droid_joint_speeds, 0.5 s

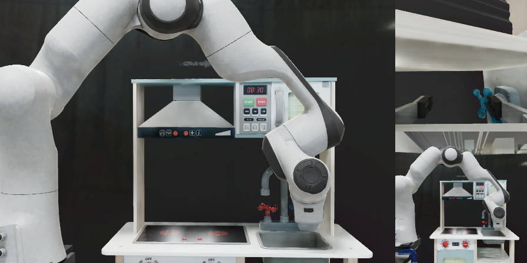R joints 5 43 7 -106 96 117 -14, 610 279 103, 15 95 -26, -3 -26 -97, 78. Camera 389 -884 282, -5 100 -2, 100 5 0

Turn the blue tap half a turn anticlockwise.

[-0.07, -0.06, -0.03, -0.10, -0.03, -0.07, -0.02, 0.24]
